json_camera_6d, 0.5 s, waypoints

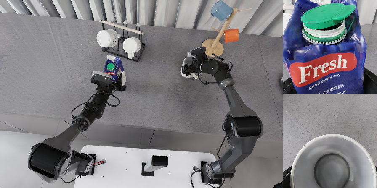R 251 -148 935, -27 -21 94, 91 -38 18, 79. L -129 -92 857, 27 -74 62, 96 26 -12, 65. Camera 893, 2 -41 -91
{"right": {"position": [0.251, -0.148, 0.935], "rotation": [-0.322, -0.901, -0.292, 0.908, -0.382, 0.176], "gripper": 0.079}, "left": {"position": [-0.129, -0.092, 0.857], "rotation": [0.071, -0.625, -0.778, 0.959, 0.258, -0.119], "gripper": 0.065}}

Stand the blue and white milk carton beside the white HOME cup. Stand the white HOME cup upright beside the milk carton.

{"right": {"position": [0.190, -0.140, 0.940], "rotation": [-0.466, -0.827, -0.314, 0.788, -0.549, 0.278], "gripper": 0.058}, "left": {"position": [-0.053, -0.112, 0.874], "rotation": [0.120, -0.617, -0.778, 0.937, 0.330, -0.117], "gripper": 0.047}}
